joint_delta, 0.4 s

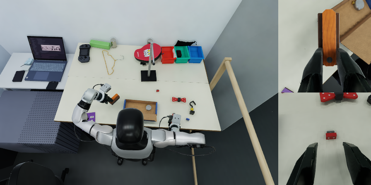R joints 9 -94 71 -32 67 -44 -42, 195 -274 51, 83 -15 -54, -17 -98 0, 36. L joints -52 70 -20 -10 -57 92 -47, 272 160 162, 23 -52 -82, -62 -73 29, 18. Camera -186 -34 1072, 49 1 -87, 3 -100 1

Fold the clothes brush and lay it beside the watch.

R500500500500500500500499 L301287283512474437531487
